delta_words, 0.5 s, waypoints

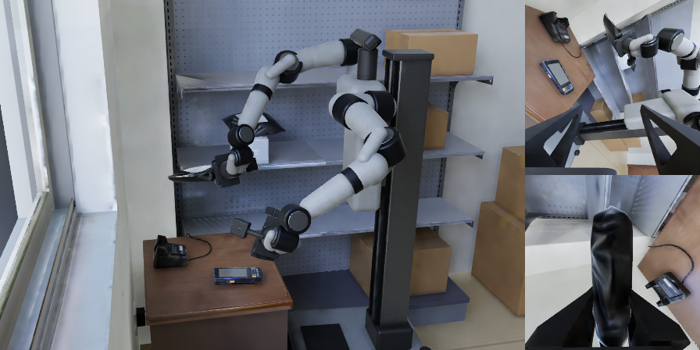R -155 645 1781, -53 41 74, 23 91 -34, 32. L 11 664 1414, -17 14 98, 34 -92 19, 89. Camera 935, 0 34 94, 100 0 0

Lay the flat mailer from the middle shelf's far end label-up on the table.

R right 88 down 77 near 19 tipnear 3 ccw 33 tipright 5 close 32 L tipaway 0 open 1
